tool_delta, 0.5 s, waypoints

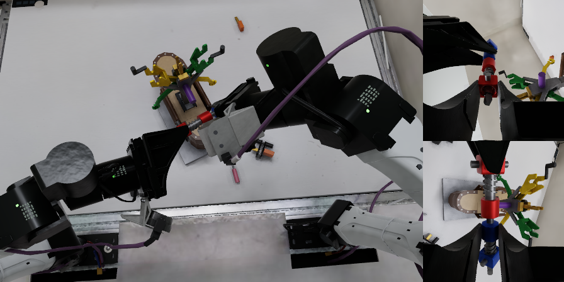R 7 511 235, -79 60 10, -38 -61 69, 21. L -59 506 187, 90 25 36, -32 93 17, 24. Camera 804, -1 94 33, 100 1 0

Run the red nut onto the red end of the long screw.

R502499500500500501479 L502497504522504427476
